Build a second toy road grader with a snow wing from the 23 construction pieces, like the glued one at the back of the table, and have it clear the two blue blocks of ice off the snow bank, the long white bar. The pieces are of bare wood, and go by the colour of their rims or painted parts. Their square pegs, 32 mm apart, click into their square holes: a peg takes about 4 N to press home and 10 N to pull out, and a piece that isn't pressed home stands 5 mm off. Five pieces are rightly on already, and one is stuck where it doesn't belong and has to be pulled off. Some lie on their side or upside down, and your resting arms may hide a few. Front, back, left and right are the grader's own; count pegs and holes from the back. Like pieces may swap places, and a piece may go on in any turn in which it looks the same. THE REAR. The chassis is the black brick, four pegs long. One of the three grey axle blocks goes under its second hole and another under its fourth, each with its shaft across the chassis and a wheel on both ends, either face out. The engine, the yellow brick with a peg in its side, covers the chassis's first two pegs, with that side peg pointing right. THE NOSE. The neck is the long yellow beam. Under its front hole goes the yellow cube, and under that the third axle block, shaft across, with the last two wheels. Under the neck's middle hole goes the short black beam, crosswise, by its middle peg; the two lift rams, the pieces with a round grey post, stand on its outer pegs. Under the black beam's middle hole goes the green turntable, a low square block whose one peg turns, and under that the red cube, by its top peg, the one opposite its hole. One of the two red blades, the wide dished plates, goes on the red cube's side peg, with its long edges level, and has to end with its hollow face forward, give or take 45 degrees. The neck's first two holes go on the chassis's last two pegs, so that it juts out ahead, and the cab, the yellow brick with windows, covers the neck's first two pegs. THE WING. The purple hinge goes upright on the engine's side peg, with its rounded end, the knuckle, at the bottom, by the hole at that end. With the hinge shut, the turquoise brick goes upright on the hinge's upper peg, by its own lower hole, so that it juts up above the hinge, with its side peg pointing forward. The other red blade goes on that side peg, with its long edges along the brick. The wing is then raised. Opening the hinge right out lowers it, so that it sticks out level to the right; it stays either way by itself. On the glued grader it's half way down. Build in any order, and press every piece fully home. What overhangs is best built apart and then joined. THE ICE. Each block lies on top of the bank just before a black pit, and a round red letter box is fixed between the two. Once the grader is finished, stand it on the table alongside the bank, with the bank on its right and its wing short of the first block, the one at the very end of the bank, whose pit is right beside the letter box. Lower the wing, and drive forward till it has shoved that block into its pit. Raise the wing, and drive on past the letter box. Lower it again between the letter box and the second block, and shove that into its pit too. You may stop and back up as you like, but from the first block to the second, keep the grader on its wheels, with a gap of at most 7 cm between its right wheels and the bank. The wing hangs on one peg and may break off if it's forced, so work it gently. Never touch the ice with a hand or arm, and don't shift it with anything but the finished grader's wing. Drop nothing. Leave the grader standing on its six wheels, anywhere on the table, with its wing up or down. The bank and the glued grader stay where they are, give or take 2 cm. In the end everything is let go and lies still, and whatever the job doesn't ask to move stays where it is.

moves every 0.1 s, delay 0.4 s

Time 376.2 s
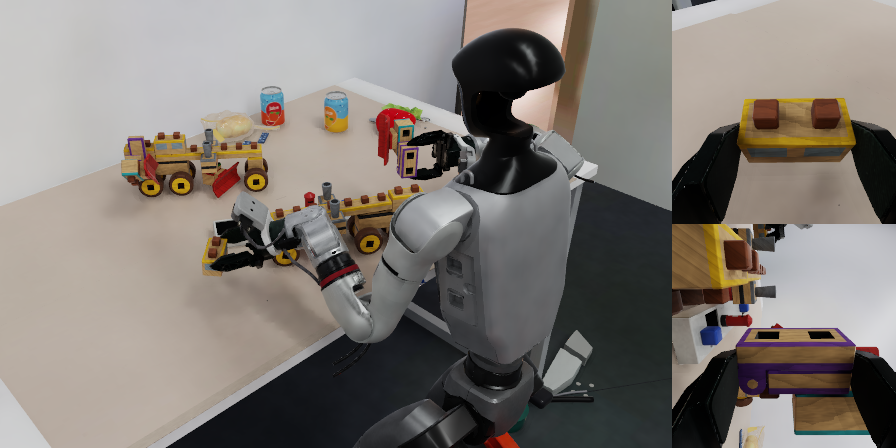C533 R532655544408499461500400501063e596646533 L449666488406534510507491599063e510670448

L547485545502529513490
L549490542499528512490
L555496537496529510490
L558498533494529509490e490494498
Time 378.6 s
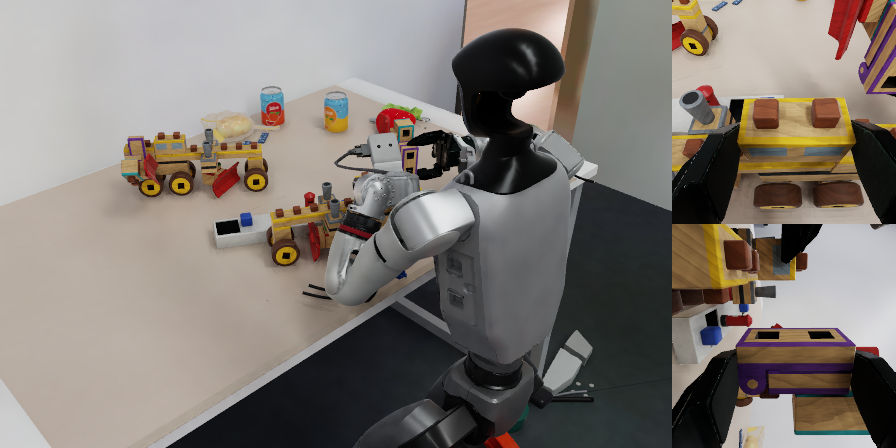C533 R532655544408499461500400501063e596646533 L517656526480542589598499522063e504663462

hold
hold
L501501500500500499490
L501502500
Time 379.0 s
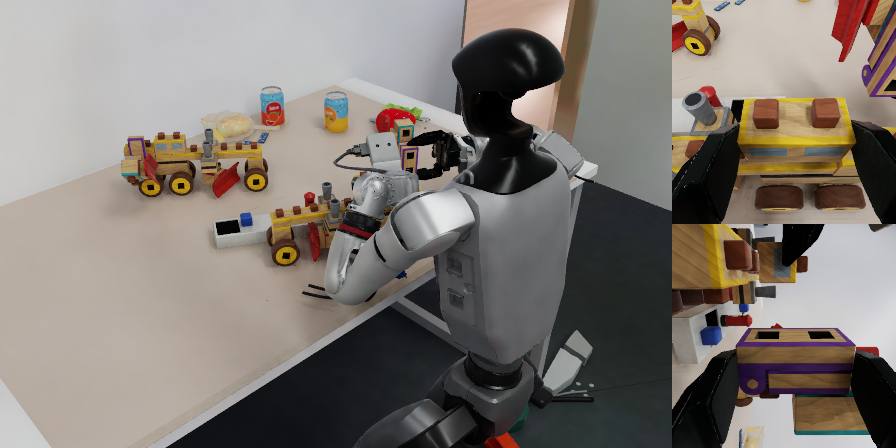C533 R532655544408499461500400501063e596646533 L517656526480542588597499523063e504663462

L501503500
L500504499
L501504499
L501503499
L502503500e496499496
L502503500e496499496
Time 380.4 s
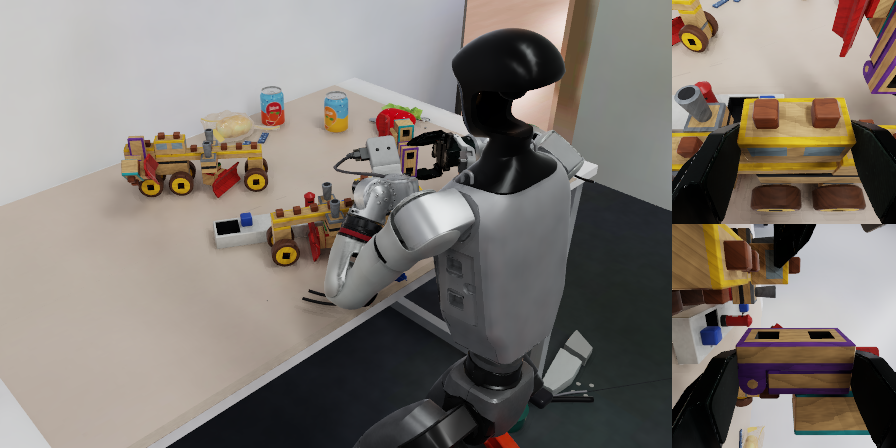C533 R532655544408499461500400501063e596646533 L517658527480542589597497523063e504664460

L500503499
L500502499
hold
L500502499
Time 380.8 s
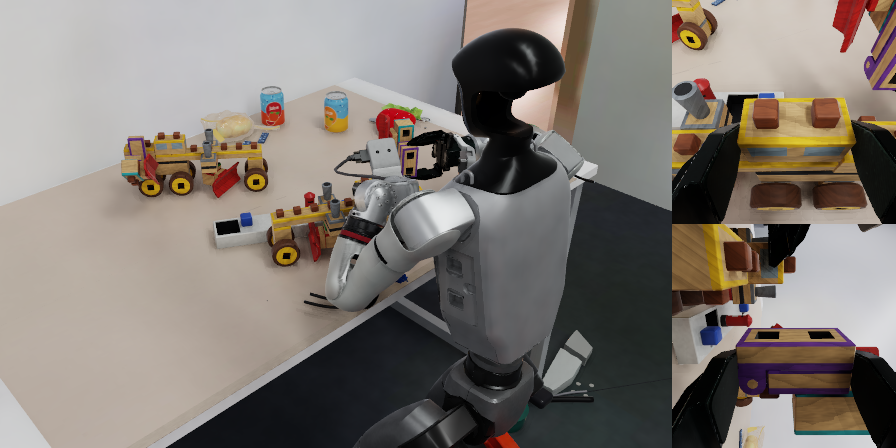C533 R532655544408499461500400501063e596646533 L517659526480542589597497523063e504664460

hold
hold
hold
L501505499498500500490
L501509499497500499490
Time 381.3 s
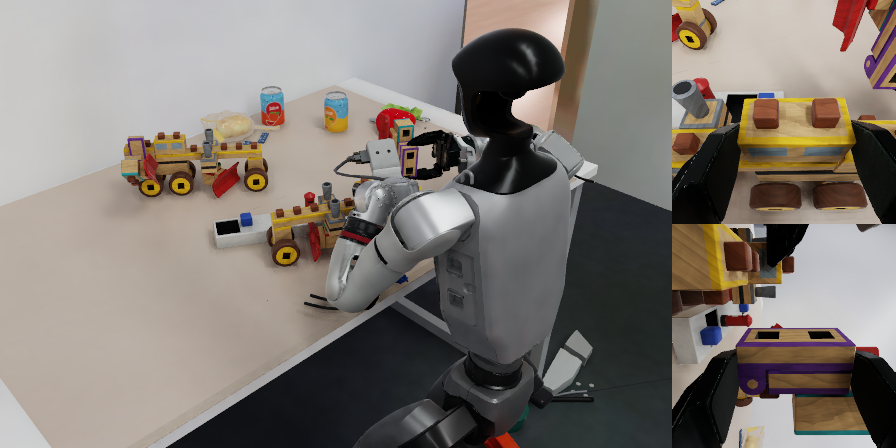C533 R532655544408499461500400501063e596646533 L517659526480542589597497523063e505665459

L501514498496501499490
L501518497494501500490
L501519496493501500490
L502520496493502500490
L501517496494501500490
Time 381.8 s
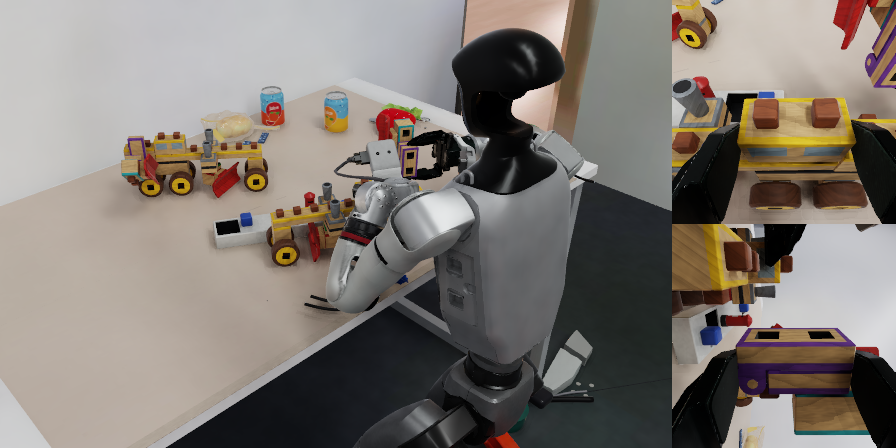C533 R532655544408499461500400501063e596646533 L517660526480542589597497523063e505665459

L501515496495501499490
L502513496495501500490
L503512497495502501490
L503512497495501500490
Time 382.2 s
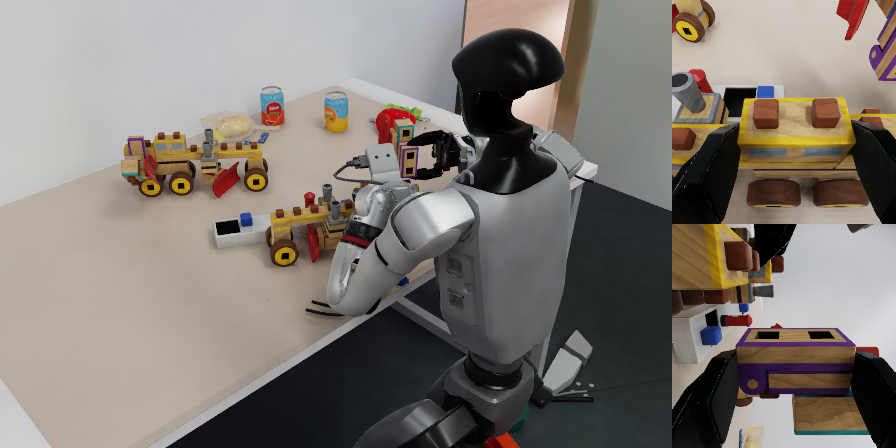C533 R532655544408499461500400501063e596646533 L517662526480543588597497524063e505665458

L502513497495501499490
L502513496495501498490
L502512497495501498490
L502512497495501499490
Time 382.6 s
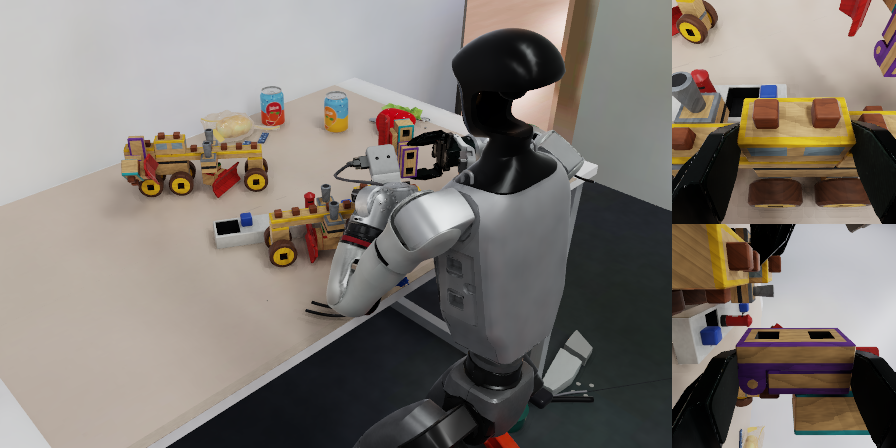C533 R532655544408499461500400501063e596646533 L517662526479543588597499524063e505665458

L502512497495501499490
L502513496495501498490
L502513496495501498490
L502512497495501498490
L502511497495501499490
L503512497495501499490
L503513496495502498490
L503513497495502498490
L502512497495501498490
L502512497495501499490
L502512497495501498490
R494509499500499500490 L502511497495501499490
R488517497 L500510498496500500490
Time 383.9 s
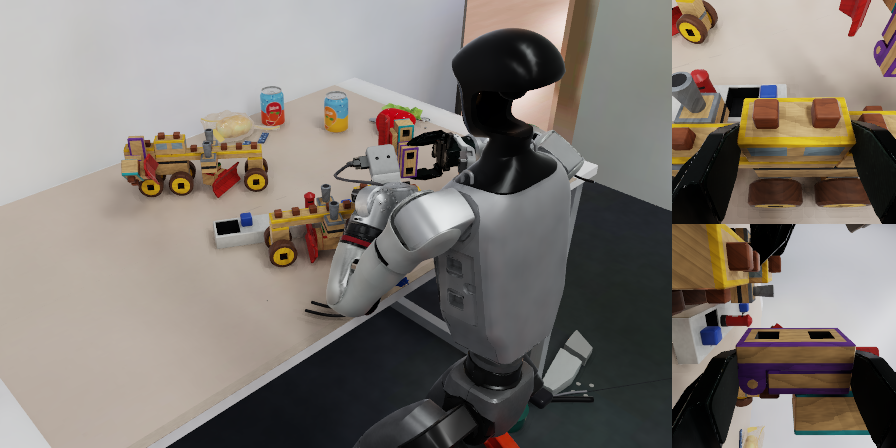C533 R532655544408499461500400501063e596646533 L517662526479543588597499524063e505665458

R487523496501499498490 L501509498497501499490
R489523496 L501507499
R492517496 L501505499498500499490
R494513496e498499501 L500504499
R497507496e502497501 L500504499
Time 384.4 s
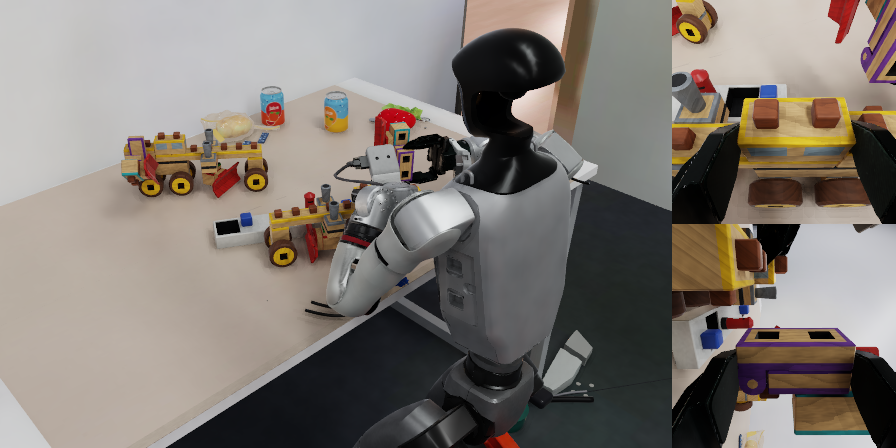C533 R530657543408498460501400501063e594647533 L517662526479543588597499524063e505665458

R499503494 L501504499
R499500494 L501504499
R501501495 L501504499
R501500496 L501505499
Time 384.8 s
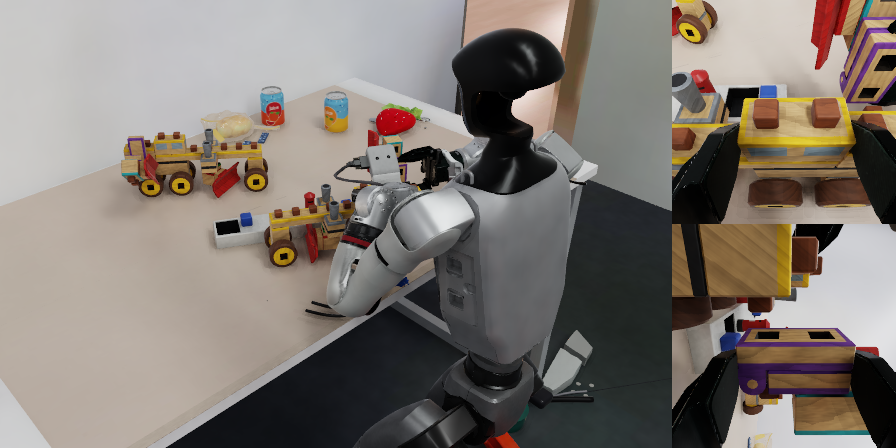C533 R527663542408501460499400500063e593648532 L517662526479543588597499524063e505665458

R501500496 L501505499
R500499498 L501504499
Re501497501 L501504499
Re500496502 L501503499
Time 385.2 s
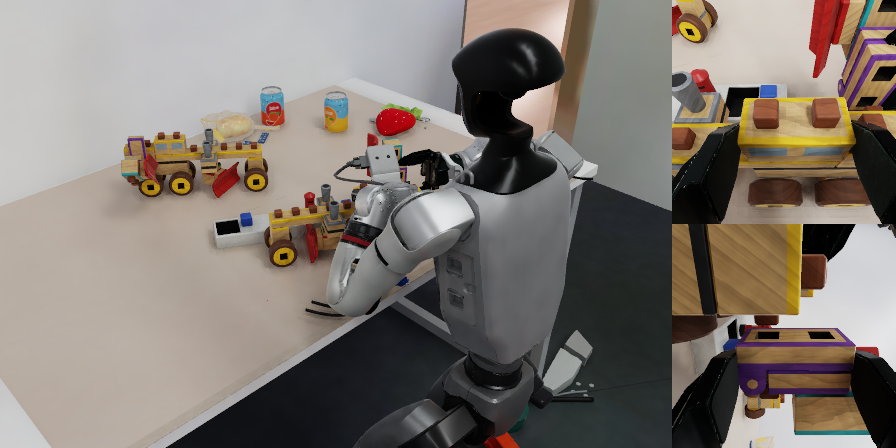C533 R527664540409501459499400500063e594648532 L517662526479543588597499524063e505665458

L501503499
L501503499
L501503499
L501503499
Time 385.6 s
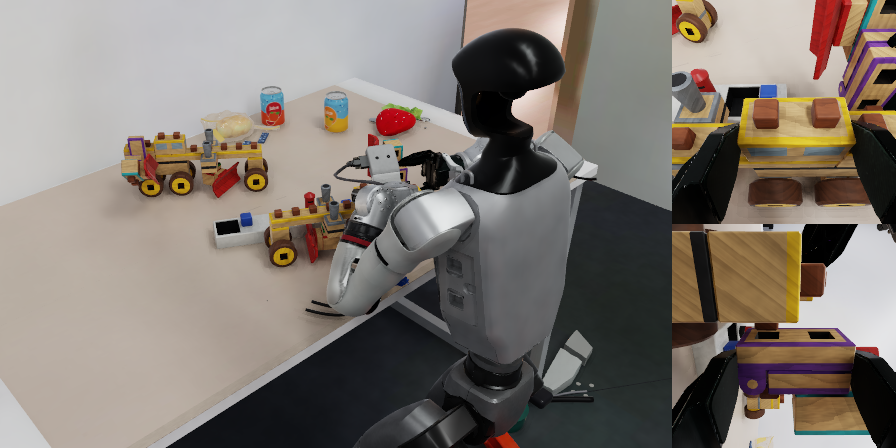C533 R528664540409501460499400500063e595648532 L517662526479544588597499524063e505665458

L501503500
L501503500
L501503499
L501503499
L501503499
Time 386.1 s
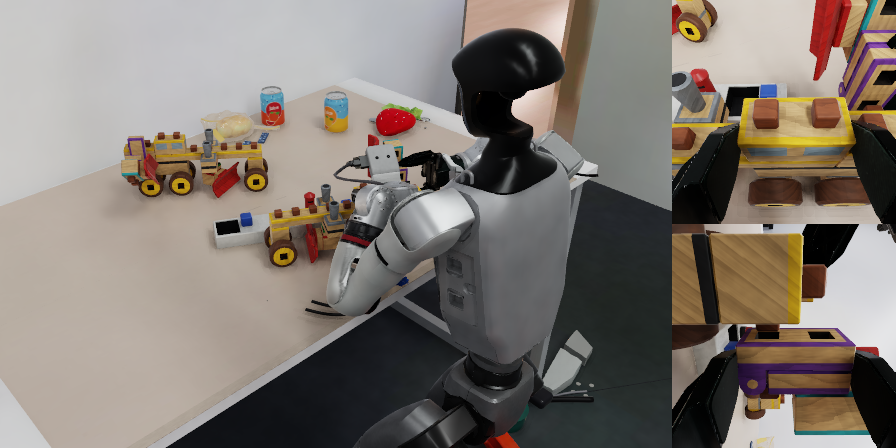C533 R527664539409500460499400500063e595648532 L517662526479544587597499524063e505665458

L501503499
R501500500 L501503499
R501500499 L501503499
L501503499
R501501499 L501503499
R502501499 L501503499
R502501498 L501503499
R501500498 L501503499
L501503499
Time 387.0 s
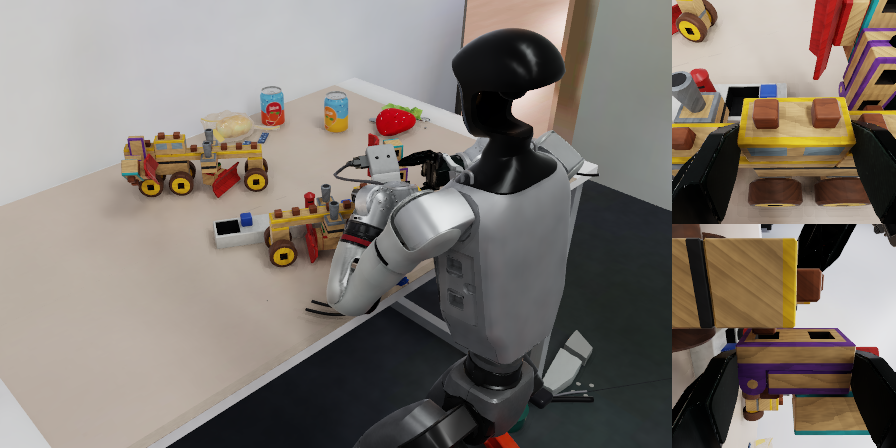C533 R527663539409500459500400500063e596648532 L517662526479544587597499524063e505665458

R500499498 L501503499
R501499498 L501503499
R501500497e503495501 L501503499
R501500498e503495501 L501503499
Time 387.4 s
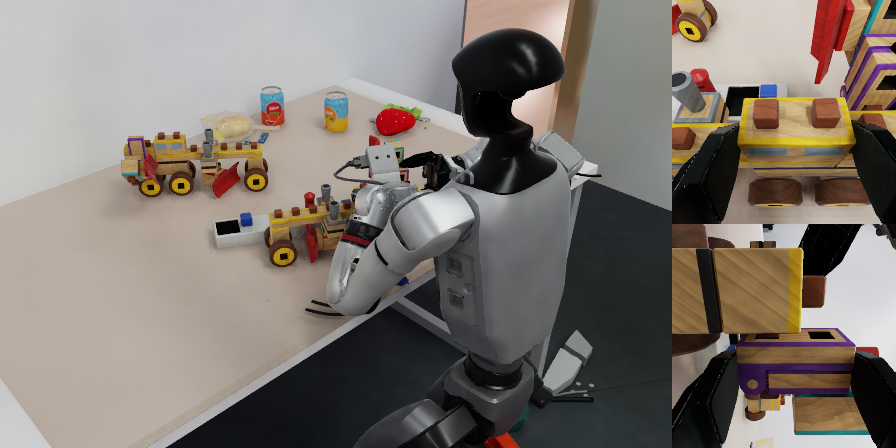C533 R528664538409500459500400500063e597648531 L517662526479544587597499524063e505665458

R501500497 L501504499
R500500497 L501504499
R500500497 L500503499
R500500498 L500504499
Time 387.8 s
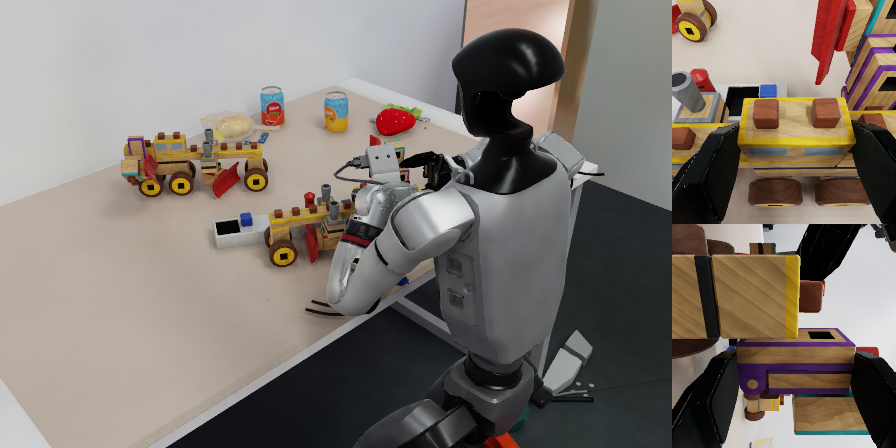C533 R528663538409501460500400500063e598648531 L517662526479544587597499524063e505665458

R501500498 L500504499
L500503499
L500504499
L500504499
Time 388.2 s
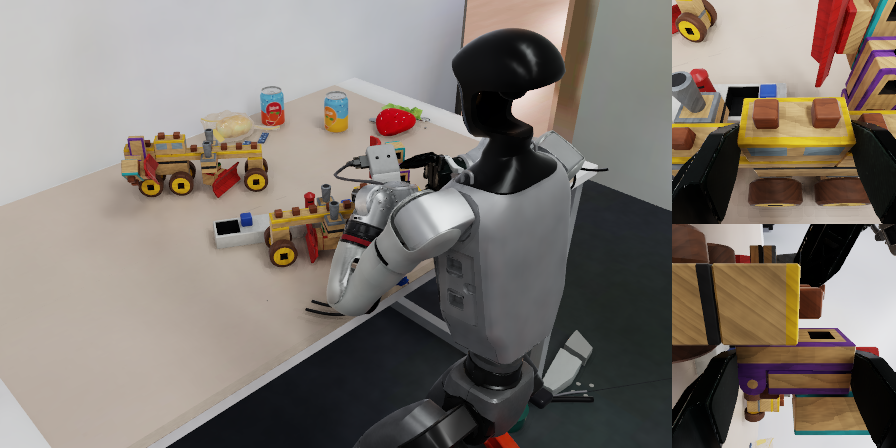C533 R528663537409501460500400500063e598647531 L517662526479544587597499524063e505665458

L500503499
L500504499
L500504499
L500503499
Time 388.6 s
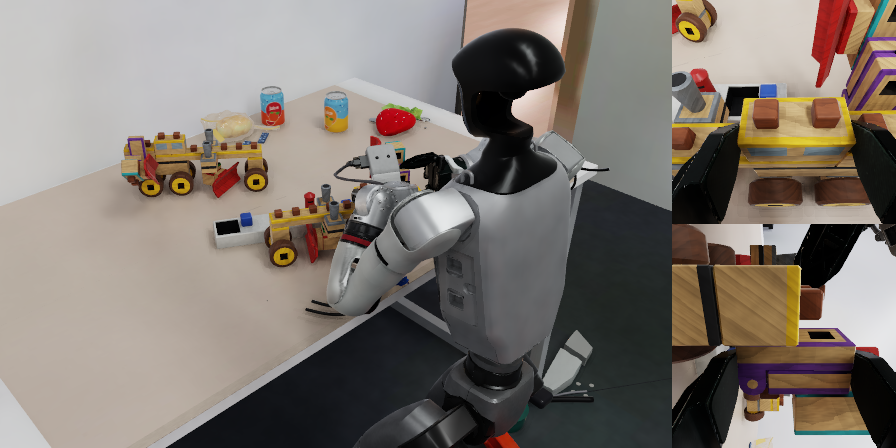C533 R528663537408500460500400500063e599647531 L517662526479544587597499524063e505665458

L500504499
L500504499
L500503499
L500503499
L500504499
R500501496499498500490 L499504499
R500501493498498499490 L498505499
R501502491498497499490 L497505499499499500490
R501502490498496499490 L497504499
R501502491498496499490 L497504499
R501503491498497499490 L497504499499498500490
R501503490498496499490 L496504500
R501503489498496499490 L496504500
R501503490497496499490 L496504500
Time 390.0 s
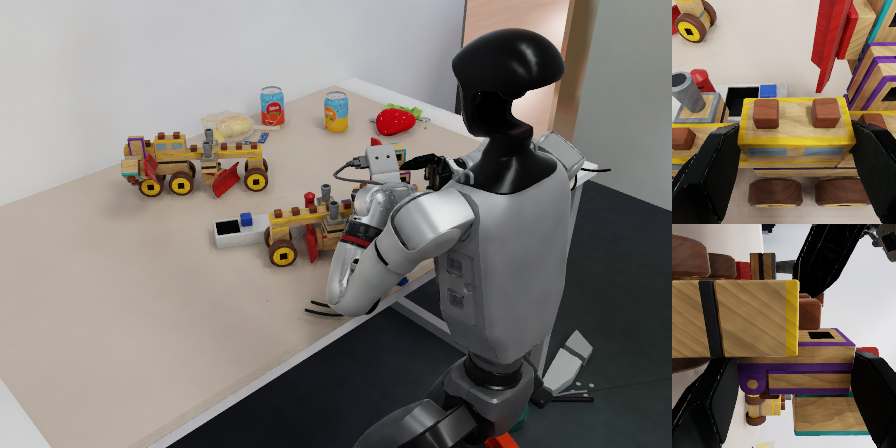C533 R529663536409500459499400501063e599647531 L517662526480544588597499523063e505665458

R501503490497496499490 L496504500
R501503490497496499490 L496504499
R501503490497496499490 L496504499
R501503490497496499490 L496504500
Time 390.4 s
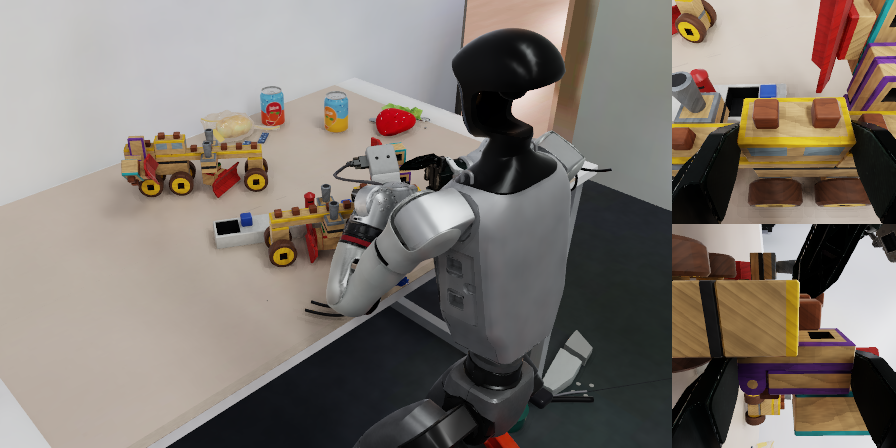C533 R529663535409500459500400501063e599647531 L517662526480544588597499523063e505665458

R501503490497496499490 L496504500
R501503490497496499490 L496504500
R501503490497496499490 L496504500
R501503490497496499490 L496504500
R501503490497496499490 L496504500
R501503490497496499490 L496504500
R501503490497496499490 L496504500
R501503490497496499490 L496504500
R501502493498497499490 L497504500
R500501496499498499490 L498504500
R500501498499499500490 L499505499
R499500500500500500490 L499505499498500500490
R499500502 L500505499
R499499503501501500490 L500506499
R499499504 L500506499
R498499505502502501490 L500506499
R498499505502502501490 L500506499
